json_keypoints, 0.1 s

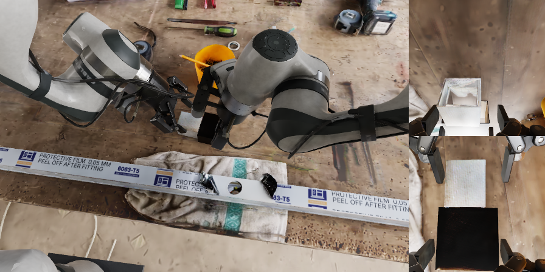R 431 41 25, 4 27 -96, 99 -16 0, 89. L 451 127 38, -8 -58 -81, 99 -15 0, 81. Camera 77 7 698, 44 9 -89, 12 -99 -5
{"right": {"points": [425.7, 8.6, 140.6, 377.1, 49.8, 25.3, 484.7, 32.9, 25.3]}, "left": {"points": [461.2, 196.3, 135.3, 501.0, 119.7, 37.9, 401.5, 134.5, 37.6]}}

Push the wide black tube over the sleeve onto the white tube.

{"right": {"points": [424.0, 5.3, 155.1, 374.8, 45.5, 39.6, 482.6, 28.1, 39.2]}, "left": {"points": [457.3, 212.3, 179.3, 501.2, 136.2, 81.1, 393.5, 151.9, 81.1]}}
